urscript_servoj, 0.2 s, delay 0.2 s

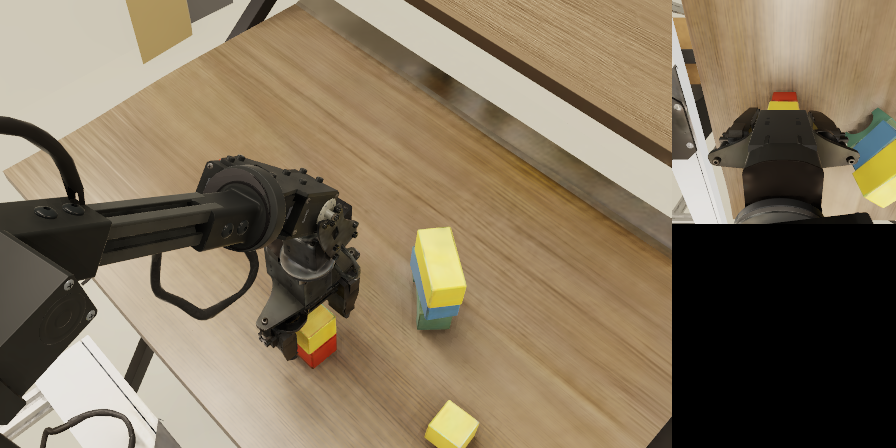R joints 11 -4 45 1 49 -79, 219 35 50, -1 0 -100, 100 -3 -1, 49. Camera 24 -187 592, 42 42 -81, 71 -71 0
servoj([0.1970, -0.0663, 0.7821, 0.0250, 0.8563, -1.3768])
rq_move(6)

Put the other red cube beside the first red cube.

servoj([0.2155, -0.1128, 0.6743, 0.0208, 1.0198, -1.3770])
rq_move(0)
